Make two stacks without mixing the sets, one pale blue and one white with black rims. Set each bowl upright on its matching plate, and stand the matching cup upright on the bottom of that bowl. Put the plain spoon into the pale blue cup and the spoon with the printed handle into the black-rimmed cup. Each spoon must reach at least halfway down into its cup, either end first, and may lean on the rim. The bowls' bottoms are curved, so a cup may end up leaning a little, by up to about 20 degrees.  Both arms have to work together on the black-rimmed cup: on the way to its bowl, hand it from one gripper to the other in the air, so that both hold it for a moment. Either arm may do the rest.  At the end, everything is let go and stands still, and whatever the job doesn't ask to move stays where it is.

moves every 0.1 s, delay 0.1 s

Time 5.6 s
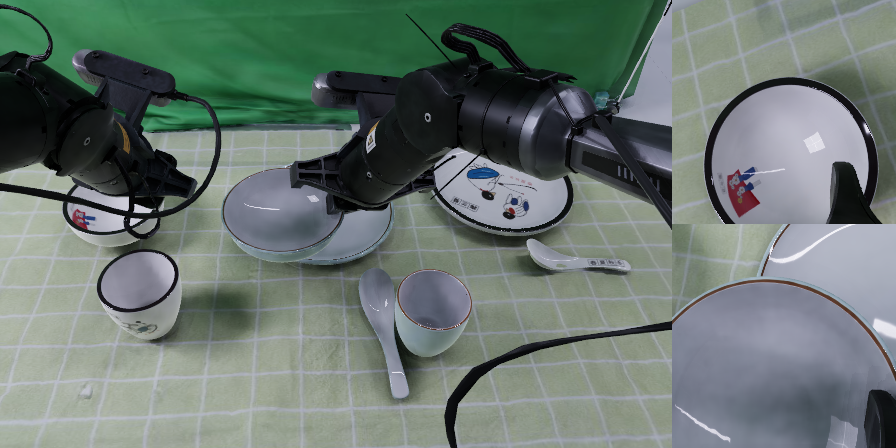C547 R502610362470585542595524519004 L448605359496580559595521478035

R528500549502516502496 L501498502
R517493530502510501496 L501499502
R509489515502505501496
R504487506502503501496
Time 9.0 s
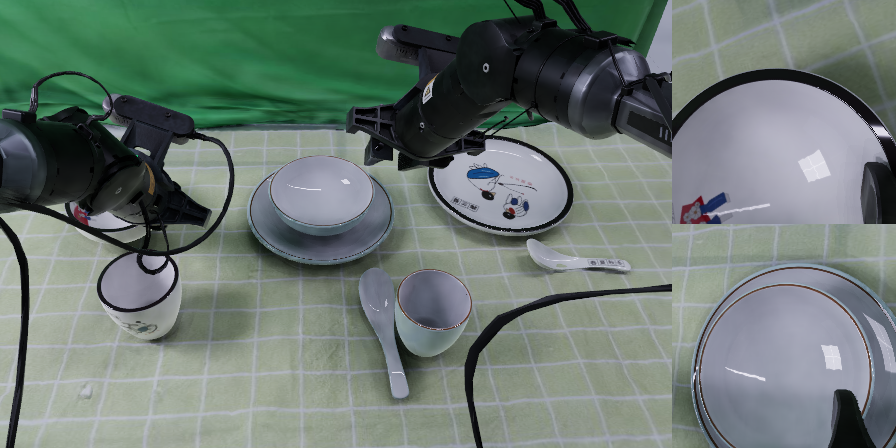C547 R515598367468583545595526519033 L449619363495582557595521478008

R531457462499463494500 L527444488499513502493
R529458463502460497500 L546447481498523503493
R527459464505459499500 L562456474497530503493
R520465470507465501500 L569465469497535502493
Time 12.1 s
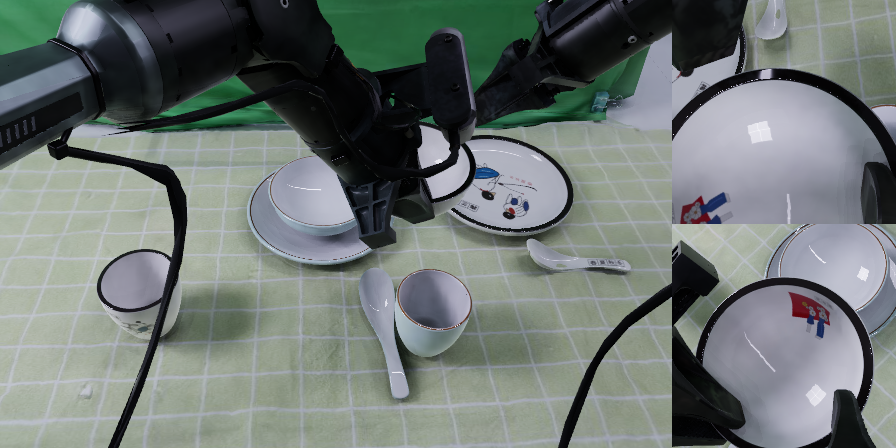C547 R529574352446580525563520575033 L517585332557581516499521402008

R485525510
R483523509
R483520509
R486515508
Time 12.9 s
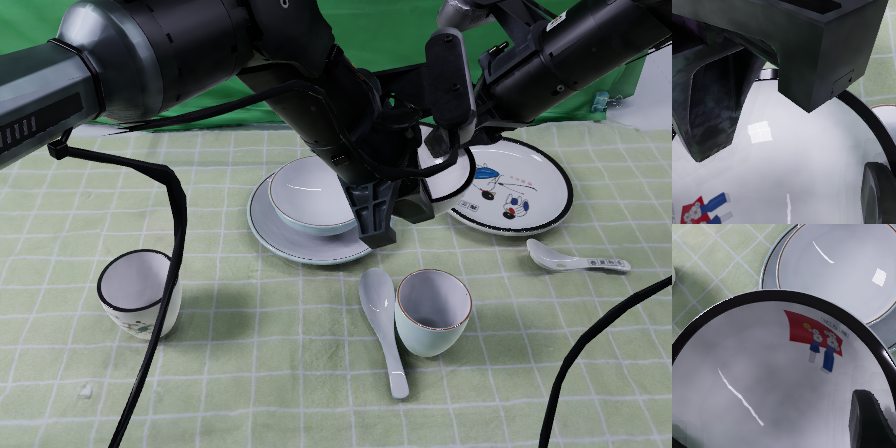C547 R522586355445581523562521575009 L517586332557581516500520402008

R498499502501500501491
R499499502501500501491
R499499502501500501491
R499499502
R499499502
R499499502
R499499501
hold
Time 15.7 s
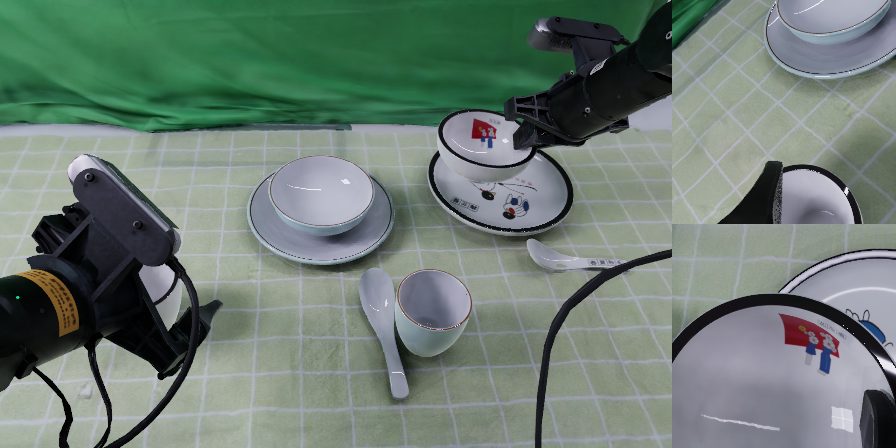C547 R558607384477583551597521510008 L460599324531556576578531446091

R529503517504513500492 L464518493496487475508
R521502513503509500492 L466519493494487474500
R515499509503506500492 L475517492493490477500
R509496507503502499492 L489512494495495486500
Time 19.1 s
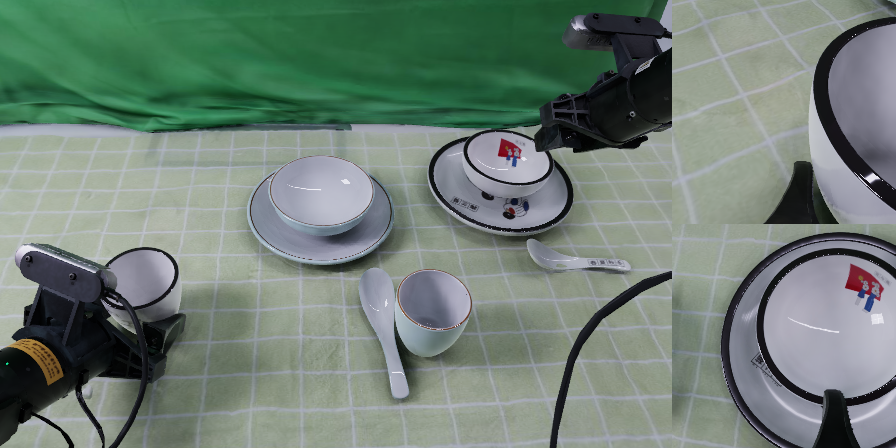C547 R558598370473583549595513529049 L452623332534552579592500460068

R446490433497455496518 L521457495501510498490
R447488433499454497513 L537453488501518498490
R447487433501453499519 L557465480501527498490
R447487432502453500513 L568477474500534498490
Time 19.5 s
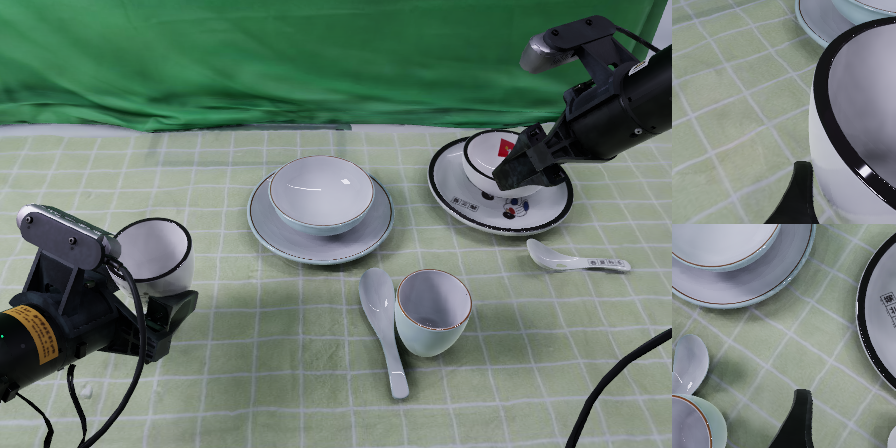C547 R541591351456584533570509571074 L463610330548549573584499446068

R448487433504452502518 L574485472500538498490
R449487433505452503513 L576485471500540498490
R452487435506453505513 L577486470500541499490
R453487436507453507507 L575487470500541501490
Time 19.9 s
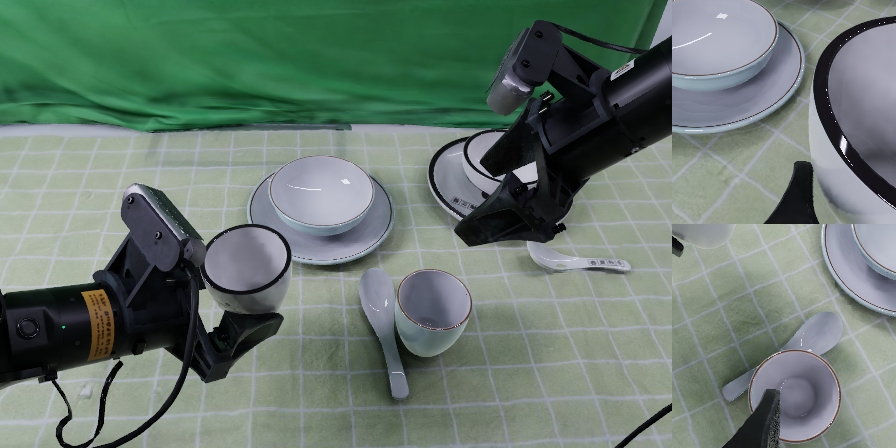C547 R525584332442580515527502596095 L487605322575548545552499415068

R462490445505460507500 L562490474501535502490
R470492453504467506500 L549492478501529503490
R482497469501480503500 L527495486500517502490
R491501480499489502500 L512497493499508501490
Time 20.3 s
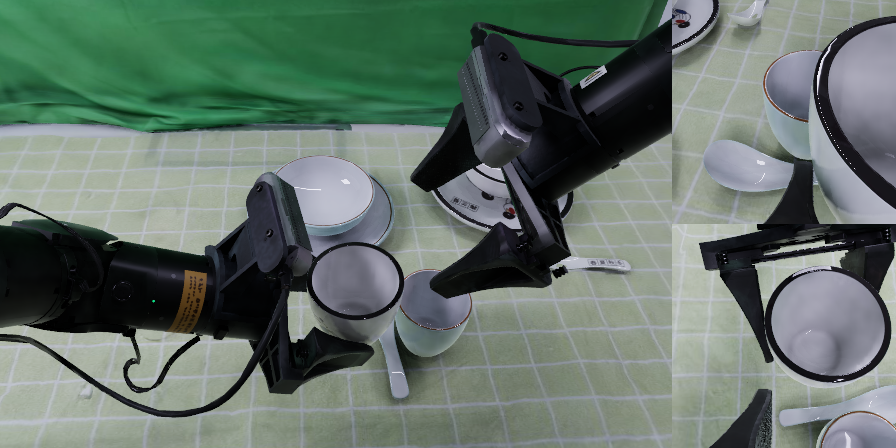C547 R515580320434575499491493599098 L506603315585550517519501402068

R496503486497494501500 L503498497
R498504488496496500500 L501498500
R498504489496496500500 L501497500
R498504489496496500500 L501497500
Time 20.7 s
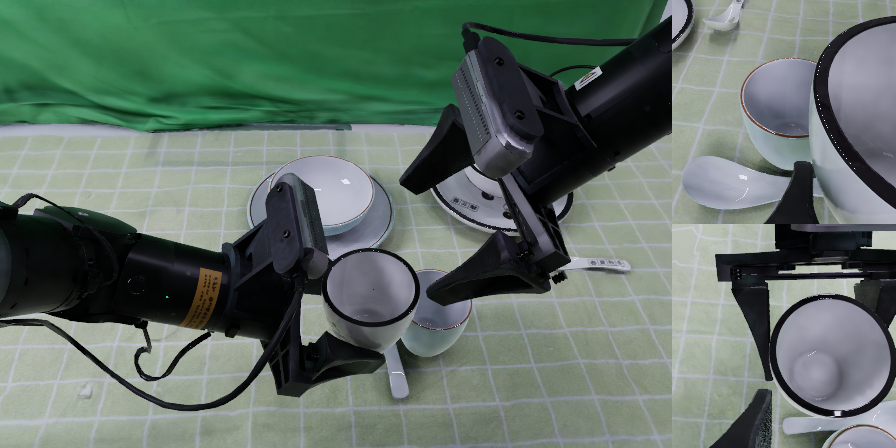C547 R514580319434575498489493599098 L506603315585551515517500402068

R499504491496497500500 L501498500
R499503494498498500500
R499502497
hold
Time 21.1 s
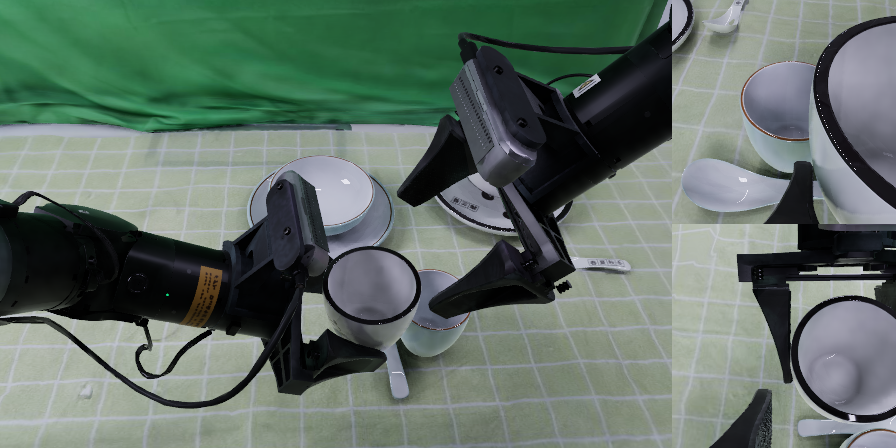C547 R514581316434575494486496599098 L506603315585550515517500402068

hold
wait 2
R494506501499500500500
R488513501498500499500
R484519501497499499500
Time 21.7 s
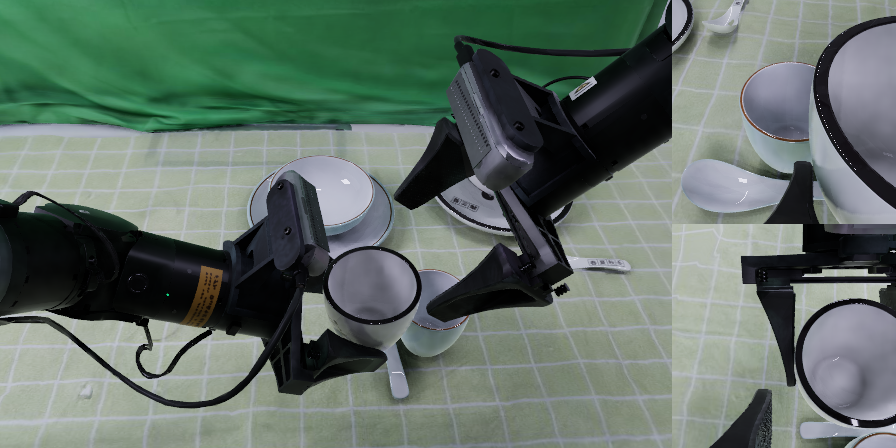C547 R513581315434575492485497599098 L506603315585550515517500401068

R483522501497499499500
R484521502
R484520502498500499500
R487516503
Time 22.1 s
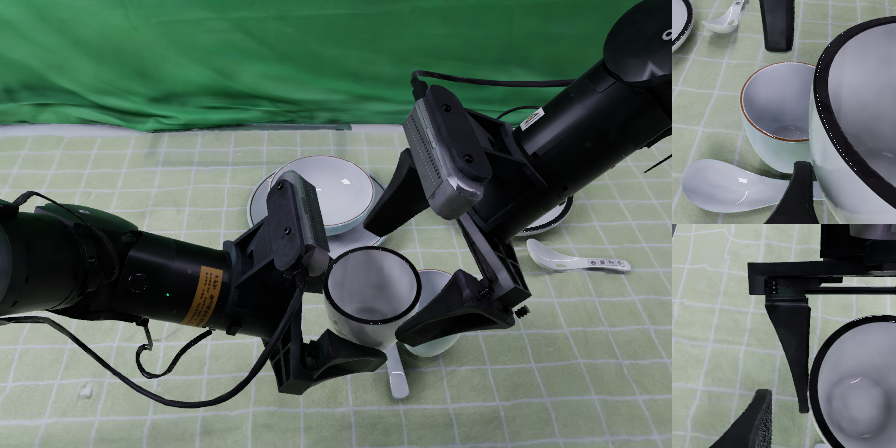C547 R507588314435575488482501598098 L506603315585550515517500401068

R490513503
R494508504500501500460
R497505504501501500460
R499503504500500500472
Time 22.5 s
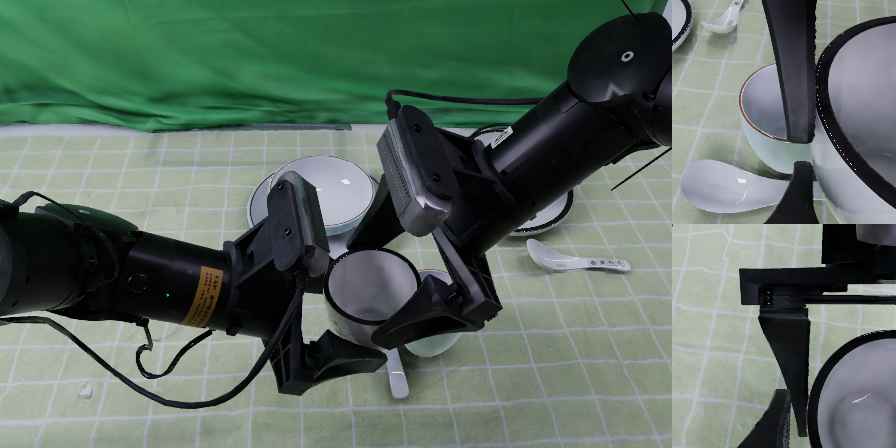C547 R505591315435575488483501598076 L507603315585551514517500401068

R499503502500500500480
R499503502500500500480
R499503502500500500480
R499502502
R499502502
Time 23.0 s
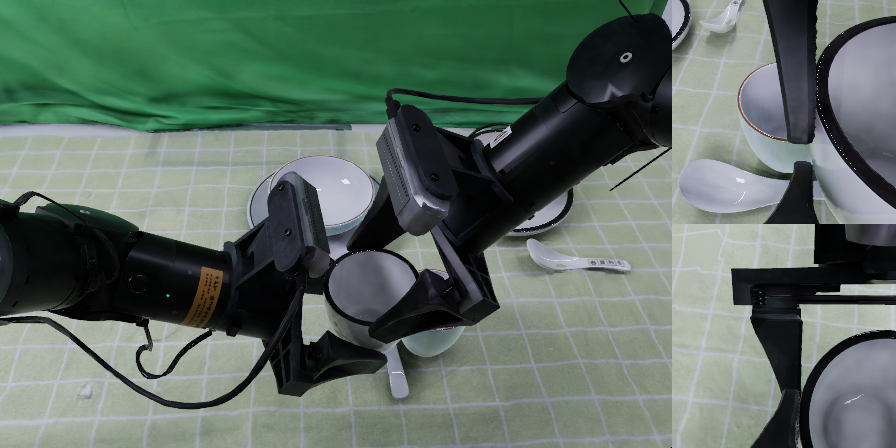C547 R505591315435575488482501598076 L506603315585551514517500401068

R500502501
hold
hold
L500499500501500500533
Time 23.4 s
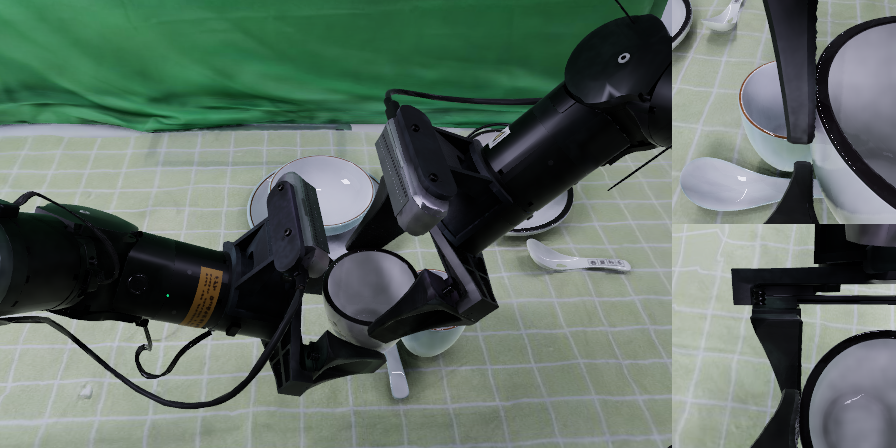C547 R505591315435575488482501598076 L506603315585551515517500401068

L500499500500500500533
L499499499500500500523
R500496501 L499501499
R500495501 L488496497498497499500
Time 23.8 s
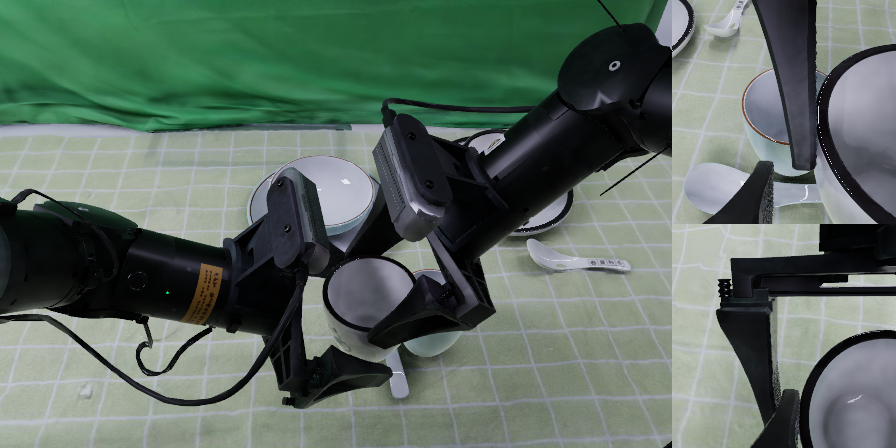C547 R505593315436575486482503598076 L507602315585550515517501401099

R500495501 L476490496496494497500
R504490513503506500490 L460483494500486495500
R508485526504511500490 L450479494504478495500
R515478546506520500490 L446482494511471498500
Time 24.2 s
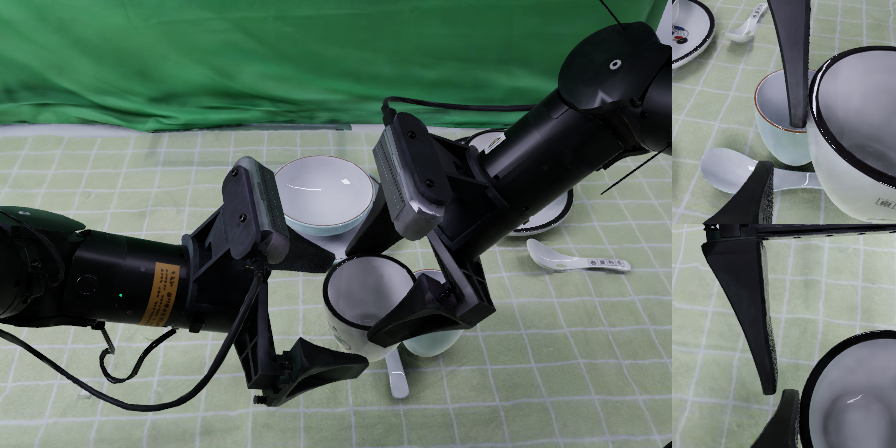C547 R505592317435576489485501599076 L497595313586544526529500404099

R523475562507527499490 L445486497517466502500
R531477571506531499490 L444491499518464508500
R536482574504533500490 L443492500517465511500
R540490573502534501490 L452496500511472510500
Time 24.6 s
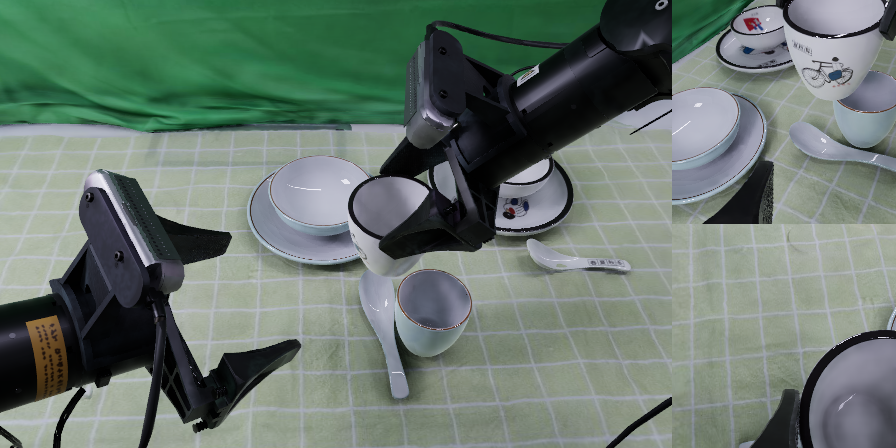C547 R512584337437576515515494599076 L480586311568535565562520424099

R543495572501534501490 L460500499505478509500
R546499570500533501490 L475505499501487506500
R549502568500533502490 L486509499498493505500
R553507565499533503490 L493511499498498504500
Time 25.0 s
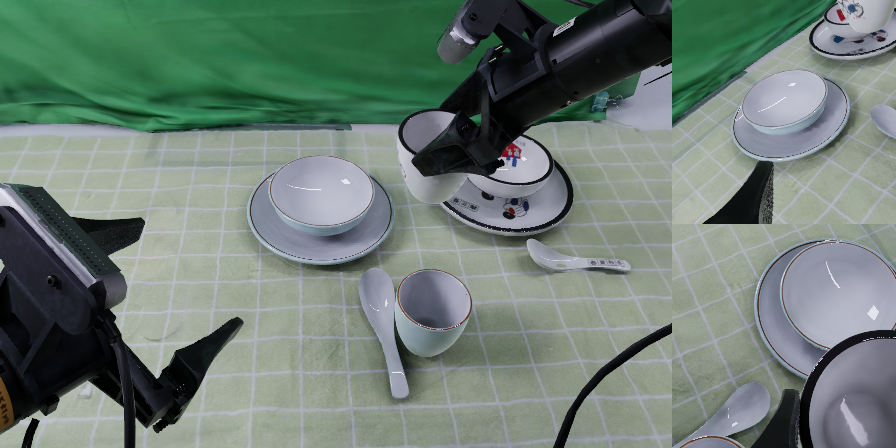C547 R525584359445576536549494587076 L471584312553534578573528438099

R556510563499533504490 L496510498498499503500
R558514559499532504490 L497509498498499503500
R558516556500531504490 L497509498498500503500
R550515545500525503490 L497508498498500503500
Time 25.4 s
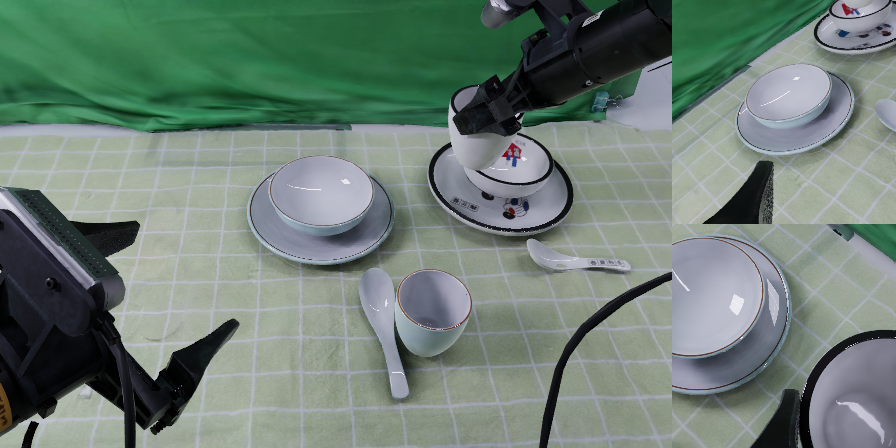C547 R542590378458576550576499565076 L470585311552535578573529439099

R542512536501520503490 L498506499
R527505522501512501490 L499504500
R516498513502507501490
R508494508502504500490
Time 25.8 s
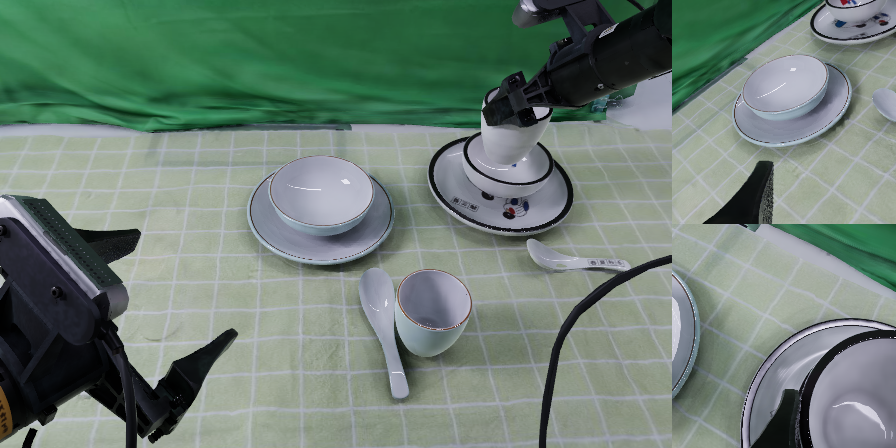C547 R551595386465576555585501553076 L470586311552537577572529438099

R506493506503503500490
R506494506503503500490
R506495505502502500490
R505496504
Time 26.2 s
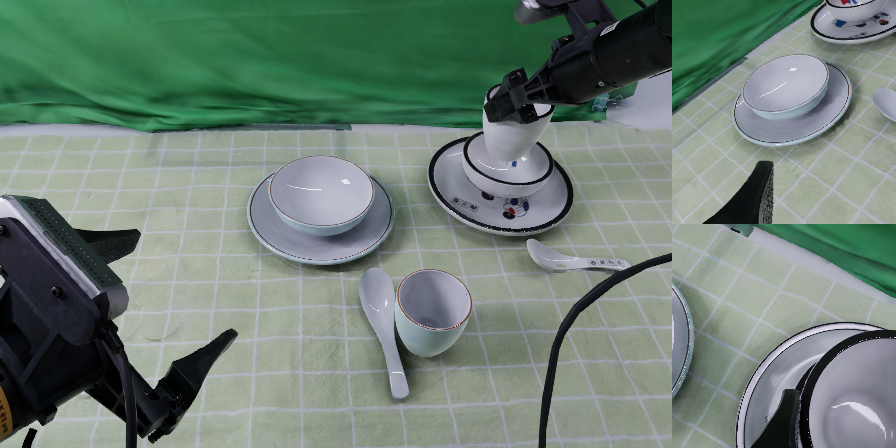C547 R551594387465575556586501552076 L470586311552537577572529438099

R505497503
R503499501
hold
hold
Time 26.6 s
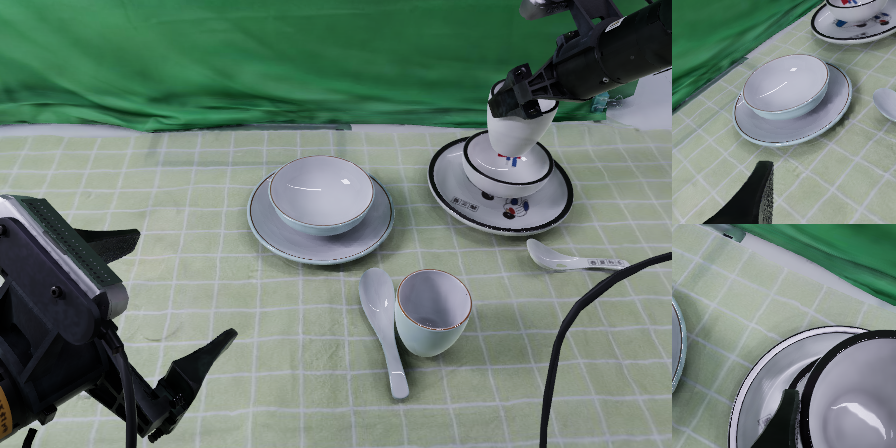C547 R552594387466575557586500551076 L470586311552537577573529438099

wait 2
R502513502501500498490
R503525505502500497490
R503536504
R500541501
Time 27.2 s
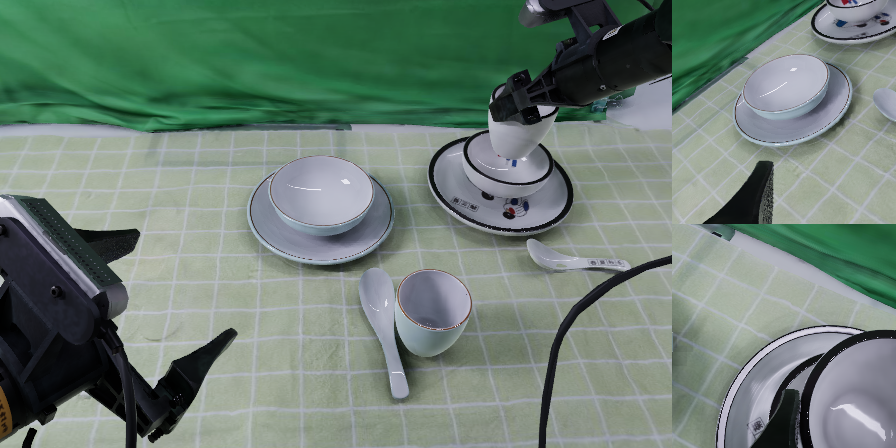C547 R554599389469574559587497550076 L470586311552537578573529438099

R498533499
R497524499
R497512499500499500523
R497505499500499501523
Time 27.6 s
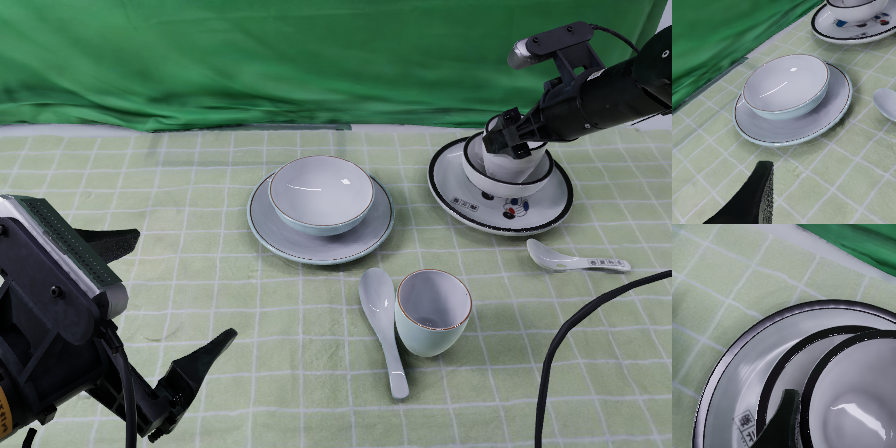C547 R554607389469575559587497550082 L470586311552537578573529438099

R497503498500499501517
R497504497
R500494490
R503483484
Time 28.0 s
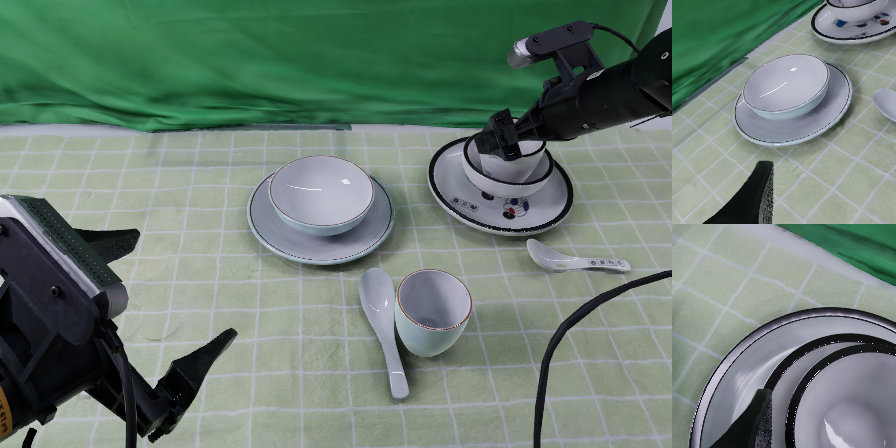C547 R554607389468573560587497550098 L470586311552537578573529438099

R501472469497495499500
R497466456495491497500
R484480442493482495500
R473495434491475493500
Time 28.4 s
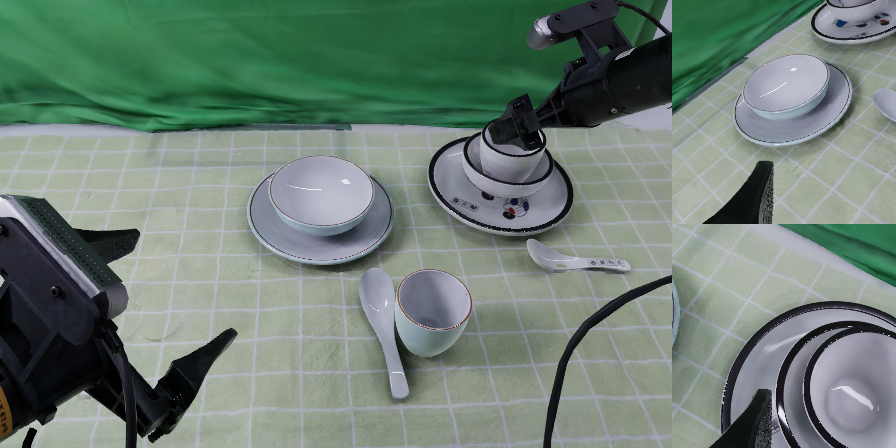C547 R554595379466574557583496555098 L470586311552537578573529438099

R464508429491469493500
R457513427491466494500
R454512427493464496500
R455510427494464497500
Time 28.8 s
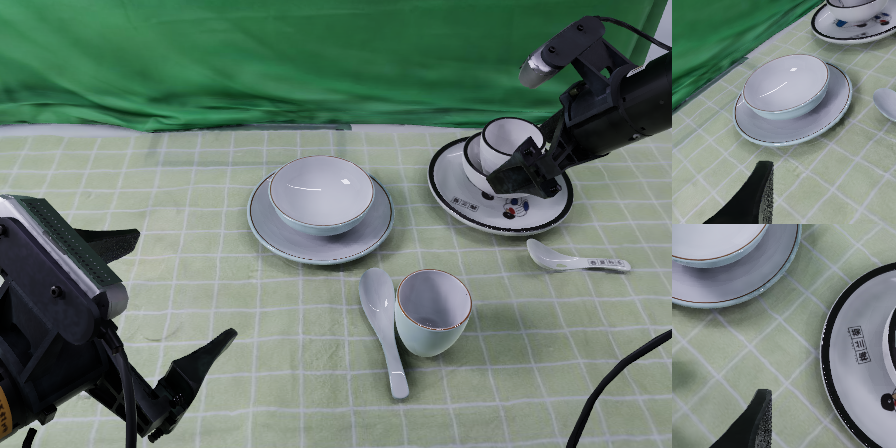C547 R544596357456581538560495580098 L470586311552537578573529438099

R457509427495463499500
R458509428495463500500
R464507438495468501500
R470506447495473501500
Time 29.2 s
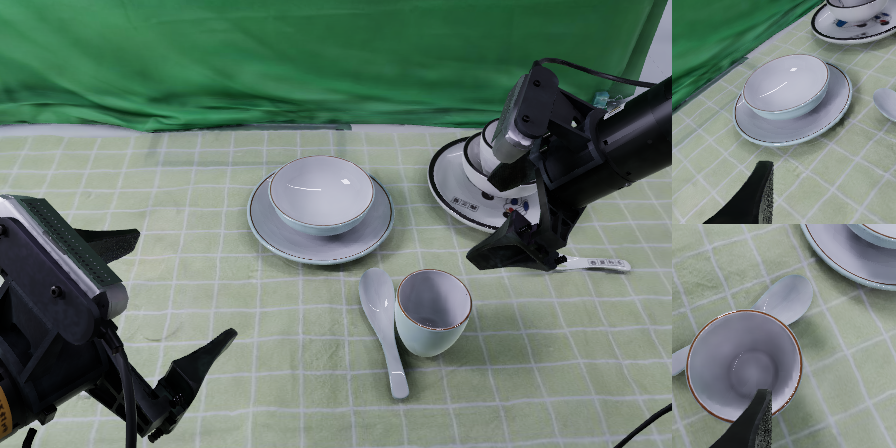C547 R532598337446582518526496596098 L470586311552537578573529438099

R481504465496483501500
R490503478497491501500
R494502487497495501500
R496502489497497501500
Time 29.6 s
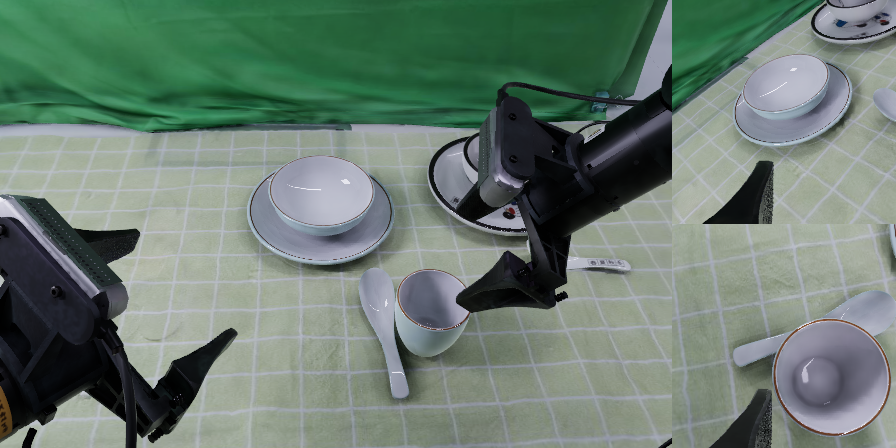C547 R528598330444582511514497599098 L470586311552537578573529438099

R496502490497497501500
R496502490497497501500
R497502492497498501500
R498501494
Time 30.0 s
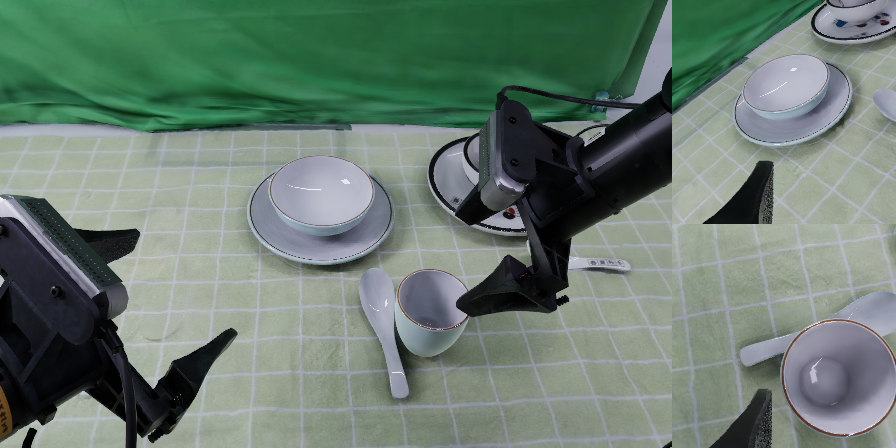C547 R528598329444582508513499599098 L470586311552537578573529438099

R498500497
R499500498
hold
hold
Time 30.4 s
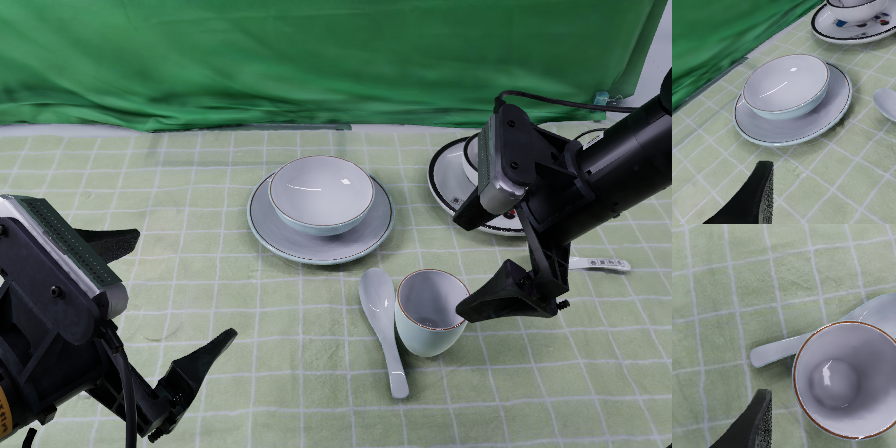C547 R527599328443582507512500599098 L470586311552537578573529438099

hold
R497509500
R493518501
R491526502
R490532505
R491533505
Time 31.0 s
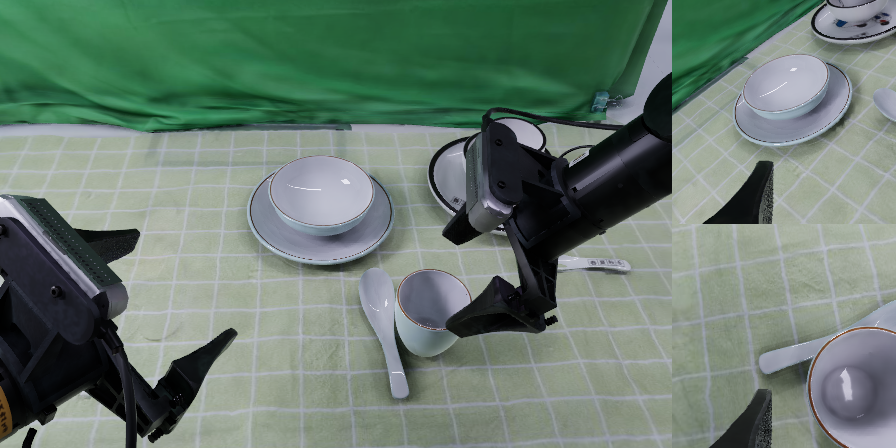C547 R524604326443582505511501599098 L470586311552537578573529438099

R492530505
R494524505
R496519505
R498512505501501499460
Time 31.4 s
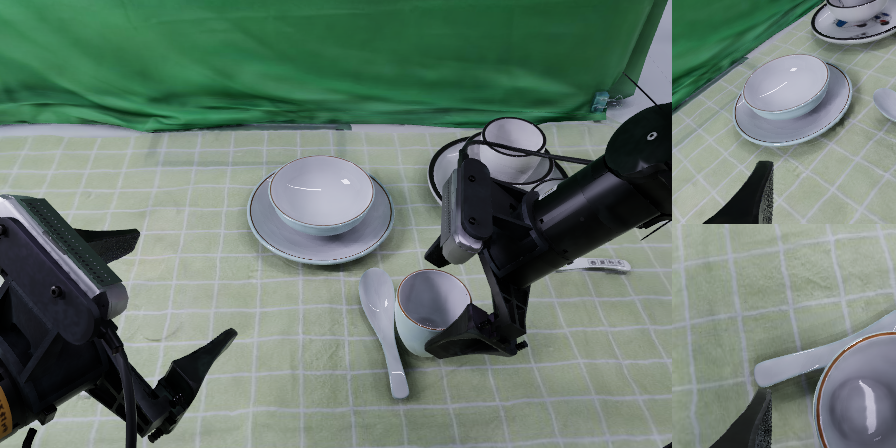C547 R522612327443582506511500599098 L470586311552537578573529438099

R499508504501501499460
R500506503500500499472
R501506503500500499483
R501505503500500500483
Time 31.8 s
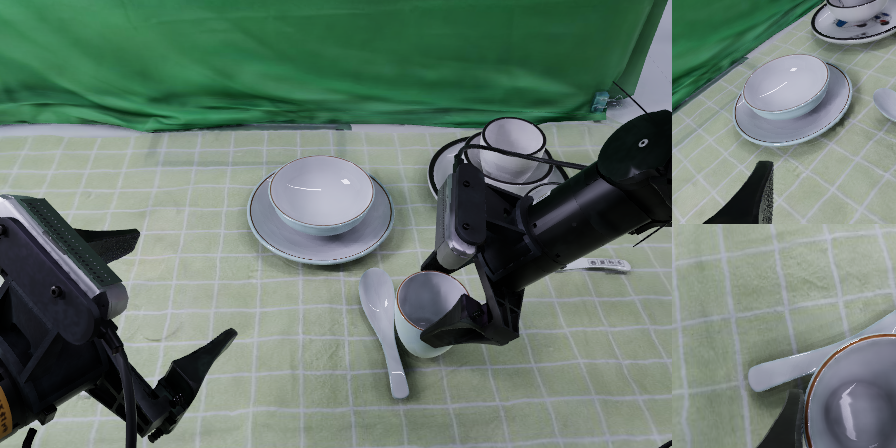C547 R522612327443582507511500599072 L470586311552537578573529438099

R501505503500500500483
R500491504
R500477504500501499490
R495461518499507497490
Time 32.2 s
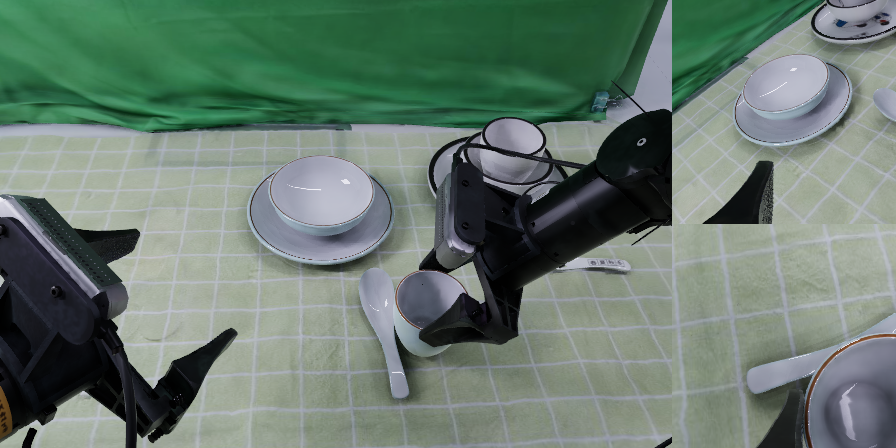C547 R521611328443582506511500599072 L470586311552537578573529438099

R490447531499512495490
R481451548499521495490
R476465558498528494490
R471479564498534496490
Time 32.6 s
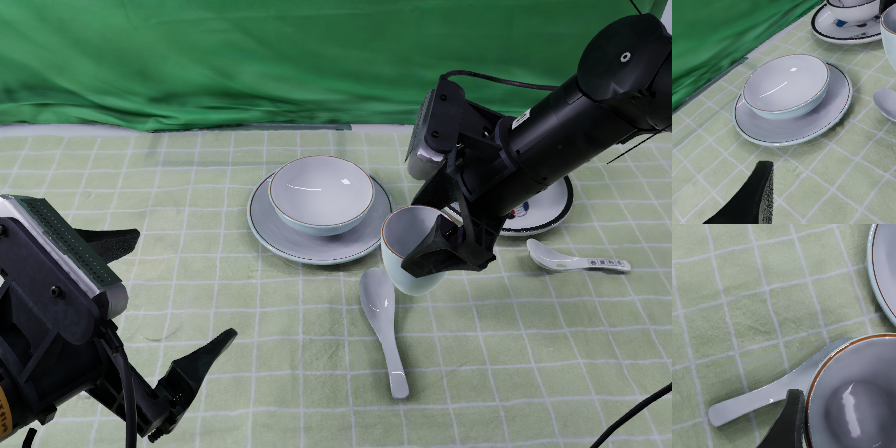C547 R515598342450585515528500596072 L470586311552537578573529438099

R468485566500538498490
R464488564502541502490
R462488561504542505490
R467489548505537507490
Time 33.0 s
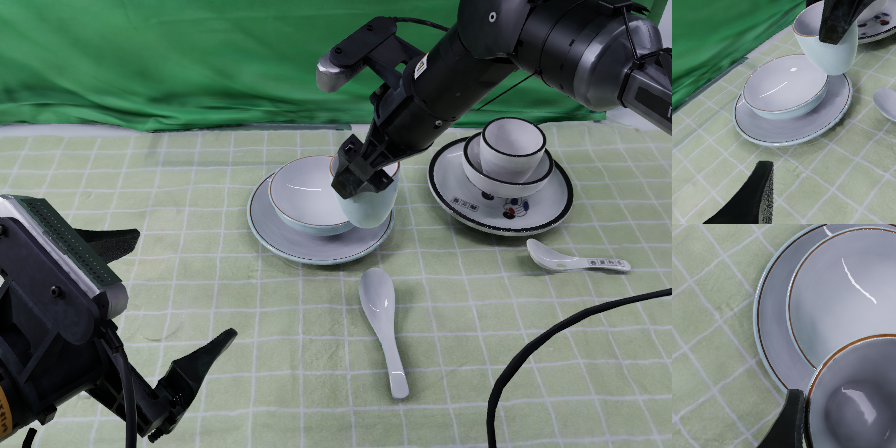C547 R501598364463586534565498576072 L470586311552537578573529438099

R475490536506531508490
R488489521505520506490
R497487512504511504490
R501484507504505502490
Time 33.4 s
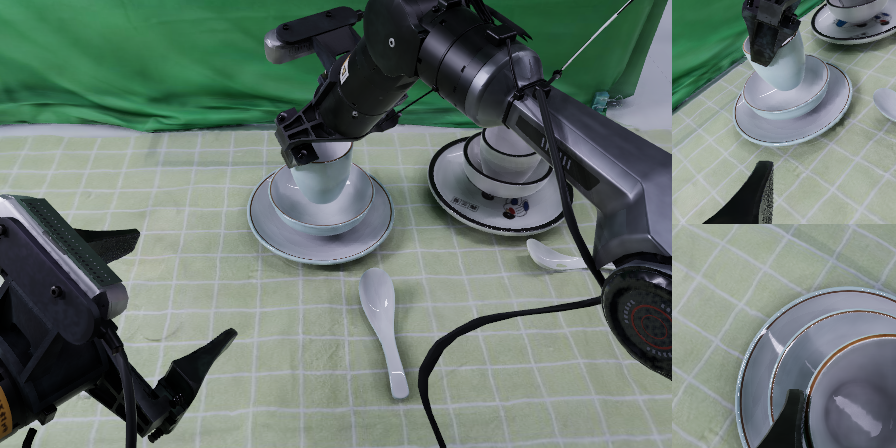C547 R494600371469584544582501557072 L470586311552537578573529438099

R503483506504502502490
R503483505504502502490
R503484505504502501490
R503485505503501501490
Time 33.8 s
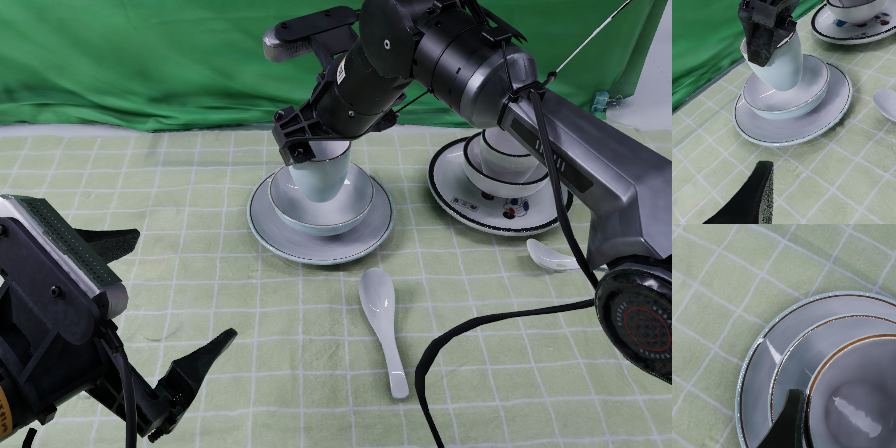C547 R494599371470584545583500556072 L470586311552537578573529438099

R502486504503501501490
R502492502
R503498500
R502499500
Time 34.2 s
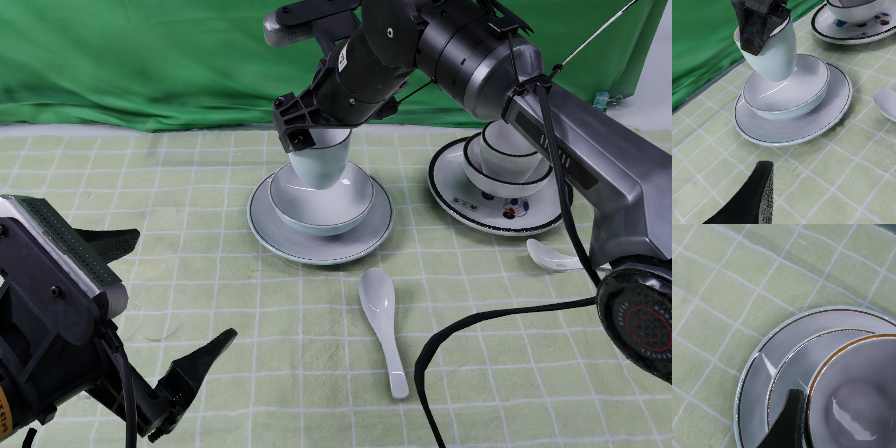C547 R494596372469582548583500555072 L470586311552537578573529438099

hold
hold
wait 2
R501513502
R503525504501500500490
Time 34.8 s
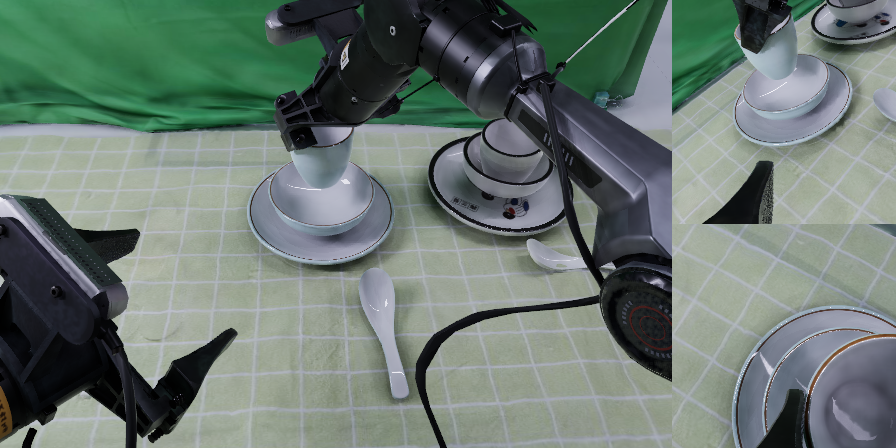C547 R494596372469583547583499555072 L470586311552537578573529438099

R502533505
R500535505
R498526503
R497517503
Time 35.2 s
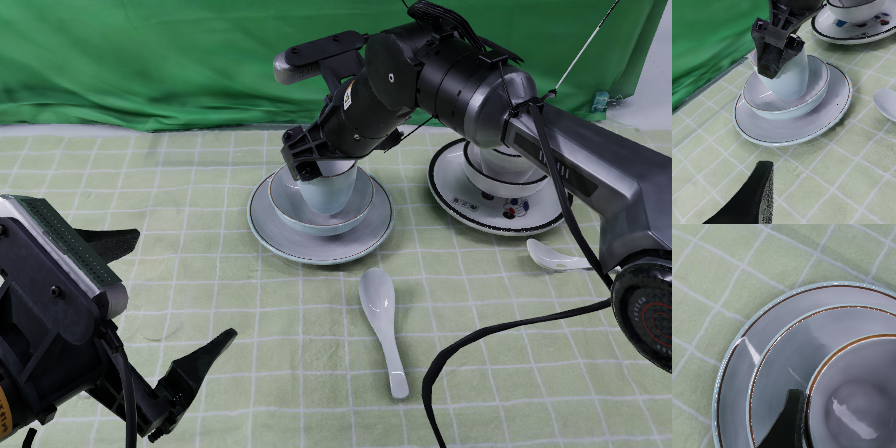C547 R496609373470583547584499554072 L470586311552537578573529438099

R497507503502499501527
R498505501501499500527
R499505499500499499518
R500506499
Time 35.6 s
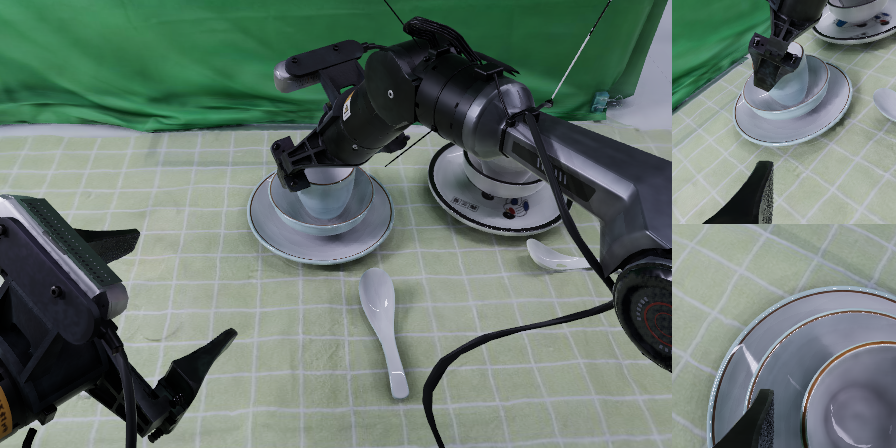C547 R495609374469581549584499554098 L470586311552537578573529438099

R503493493
R506480487
R510474469493502499500
R514474453487505498500
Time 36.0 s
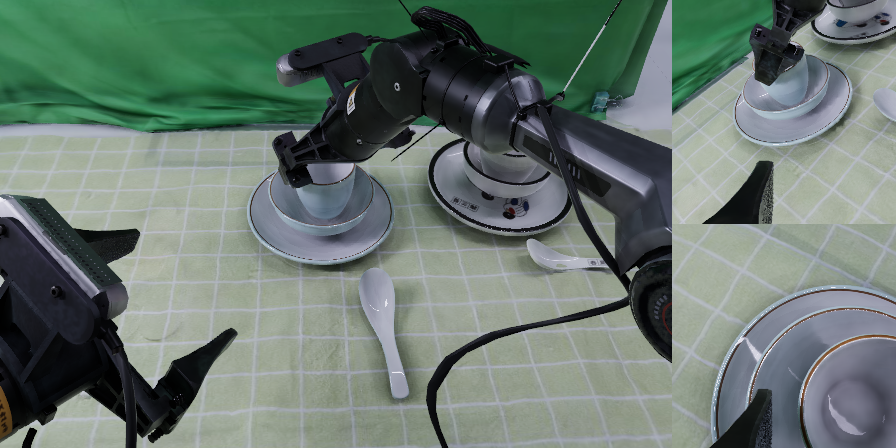C547 R497603371469581549584499554098 L470586311552537578573529438099

R515497436478509496478
R514518426473512494478
R516531420470514492471
R519534419470516490480
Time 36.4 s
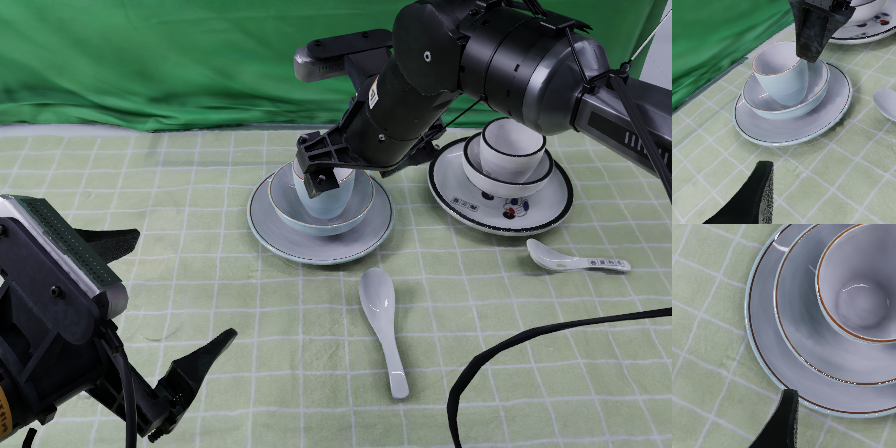C547 R503601350478592531591507542066 L470586311552537578573529438099

R524528420472516489473
R527522422475516488481
R525517434479514488491
R521513445483511489500
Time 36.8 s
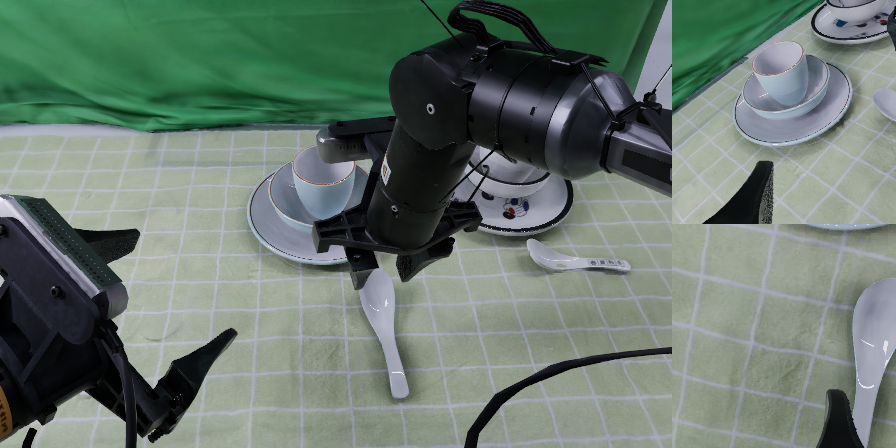C547 R512608326493599508597505523039 L470586311552537578573529438099

R513508466489507493500
R507506481494503495500
R503504490496501497500
R501504491497500498500
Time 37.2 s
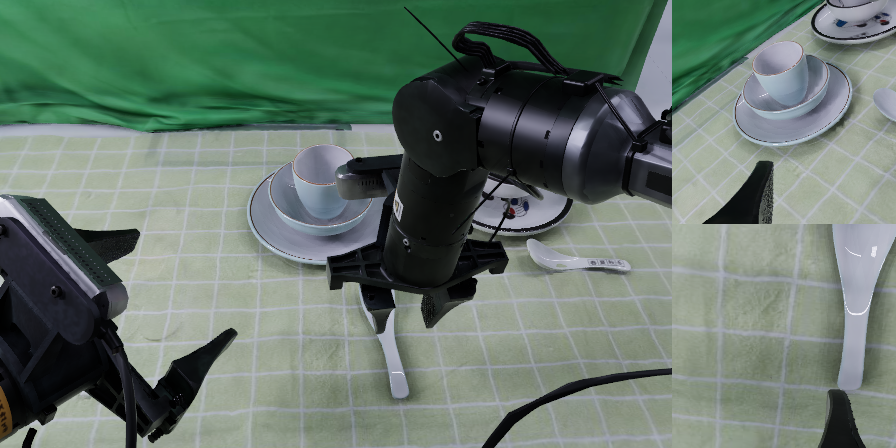C547 R514608320498600503599502516038 L470586311552537578573529438099

R502504492497499498500
R501504492497499498500
R501503494497499498500
R501503496
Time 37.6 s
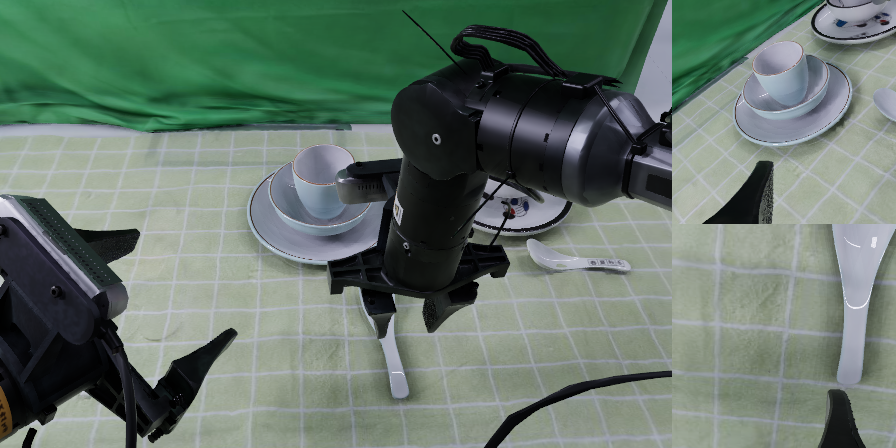C547 R515609318499600501599501517038 L470586311552537578573529438099

R500502498
R499502499
R499502500
R499502500
hold
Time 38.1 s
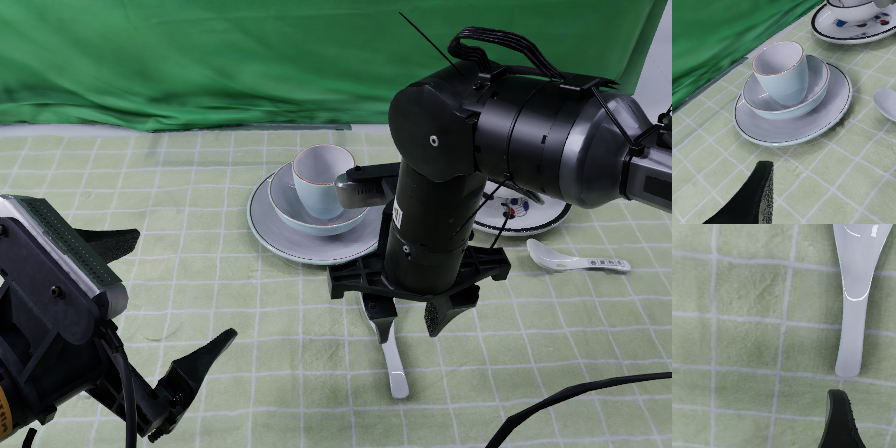C547 R515609318500600500599500517038 L470586311552537578573529438099

hold
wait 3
R499512500
R498524499501501500500
R498535499
